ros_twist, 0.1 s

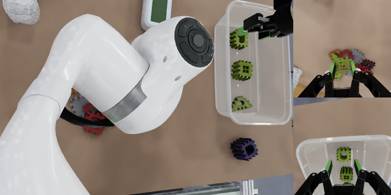R 688 -362 77, 0 3 -100, -7 -100 -3, 67. L 556 50 56, 2 9 -100, -82 -57 -7, 47. Camera 446 214 721, 8 -36 -93, -2 -93 36

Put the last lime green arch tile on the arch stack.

right_twist: {linear: {x: -0.016, y: 0.011, z: 0.242}, angular: {x: 0.24, y: 0.02, z: -0.03}}
right_gripper: {position: 0.066}
left_twist: {linear: {x: -0.025, y: -0.104, z: 0.161}, angular: {x: -0.28, y: 0.01, z: -0.06}}
left_gripper: {position: 0.007}
